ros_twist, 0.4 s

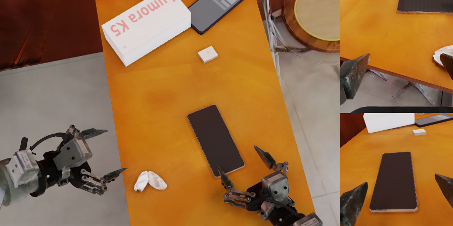R 326 -110 50, 89 28 -37, 30 -95 1, 88. L 383 135 70, 30 -77 -57, -94 -32 -7, 88. Camera 115 72 923, 36 -7 -93, -18 -98 0

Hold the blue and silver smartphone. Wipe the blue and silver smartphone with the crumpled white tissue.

right_twist: {linear: {x: -0.029, y: 0.014, z: -0.016}, angular: {x: 0.01, y: -0.01, z: 0.02}}
right_gripper: {position: 0.088}
left_twist: {linear: {x: -0.112, y: -0.055, z: -0.036}, angular: {x: 0.24, y: 0.16, z: -0.79}}
left_gripper: {position: 0.088}
